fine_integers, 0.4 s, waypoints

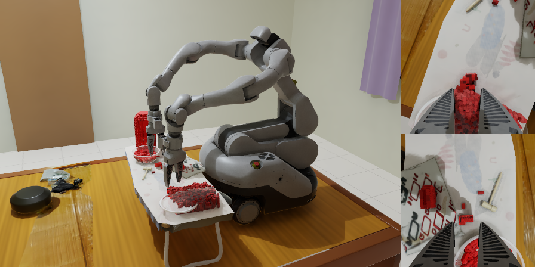R 583 -97 74, 1 17 -98, 100 -3 1, 55. L 591 262 77, 3 -8 -100, -90 -44 0, 58. Camera 958 1697 854, -31 -89 -34, -94 33 0
58320,-9674,7439,-21629,-21082,-1979,5523,59057,26167,7702,26198,-16368,1110,5771

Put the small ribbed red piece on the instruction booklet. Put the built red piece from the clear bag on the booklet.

58022,-9569,7283,-21522,-21158,-1937,5726,59182,26394,7742,26241,-16420,1079,5906
